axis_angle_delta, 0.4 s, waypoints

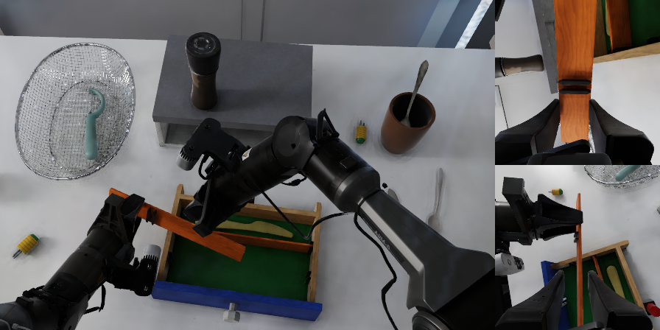R 317 69 174, -3 61 -79, 89 -35 -30, 27. L 330 174 112, 85 -31 -42, -37 20 -91, 33. Camera 5 7 861, 49 -1 -87, 2 -100 3

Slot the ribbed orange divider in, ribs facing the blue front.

right position: 0.0 0.0 0.0; rotation: 0.47 -0.83 -0.29 0.1; gripper: 2.6
left position: -0.1 -1.0 1.3; rotation: 0.36 -0.81 -0.47 7.7; gripper: 0.0
